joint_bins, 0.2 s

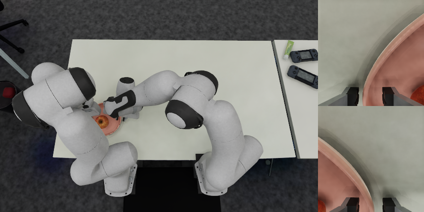R joints 38 39 20 -116 32 145 75, 259 258 18, -45 23 -86, -11 -97 -20, 27. L joints 21 21 13 -147 -1 137 78, 253 446 18, -47 -23 -86, 10 -97 21, 28. Camera -39 51 1126, 32 -1 -95, -1 -100 1

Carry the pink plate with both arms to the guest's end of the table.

124 114 126 124 127 116 129 103 127 115 131 134 132 110 126 105
